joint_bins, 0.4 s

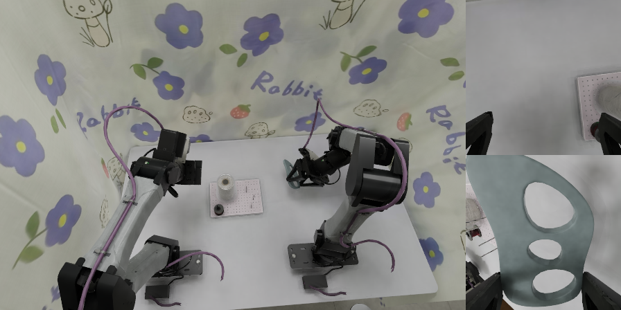R joints -15 99 52 -59 -37 -19, 232 -186 77, -6 64 -76, -4 -77 -64, 57. L joints -16 57 47 -52 -5 -8, 238 176 178, 47 -5 -88, -11 -99 -1, 82. Camera -149 37 898, 52 -2 -86, -6 -100 -1

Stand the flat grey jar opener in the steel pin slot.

147 124 115 134 89 133 154 129 128 128 128 128 127 233
